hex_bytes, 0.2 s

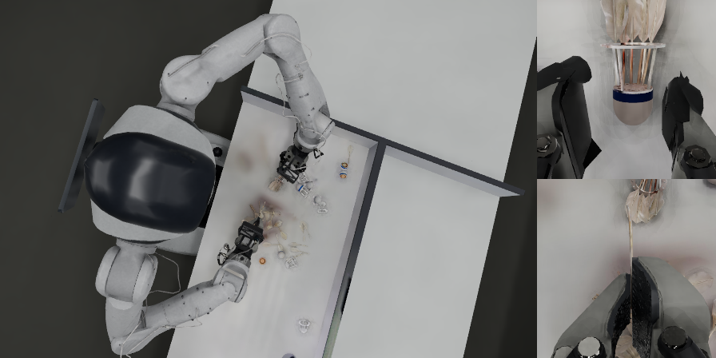R -43 1336 -8, 35 42 83, 90 11 -43, 0. L 54 1409 156, -38 74 -56, -82 0 57, 35. Camera 1462, 0 100 10, 100 0 0

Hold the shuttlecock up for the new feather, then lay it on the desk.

800800800800800800FFF7A87F68558137927EEB24
